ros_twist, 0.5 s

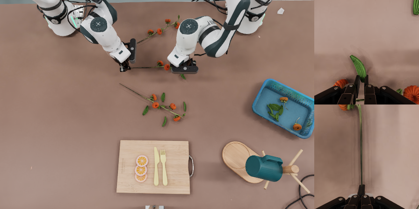R 275 -143 17, 1 20 -98, 100 -2 0, 1. L 300 146 24, 0 0 -100, -2 -100 0, 13. Camera 862 41 1059, -34 -2 -94, 0 100 -2

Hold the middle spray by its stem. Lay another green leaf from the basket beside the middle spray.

right_twist: {linear: {x: 0.000, y: 0.000, z: 0.000}, angular: {x: 0.00, y: 0.00, z: 0.00}}
right_gripper: {position: 0.000}
left_twist: {linear: {x: 0.000, y: 0.000, z: 0.000}, angular: {x: 0.00, y: 0.00, z: 0.00}}
left_gripper: {position: 0.000}
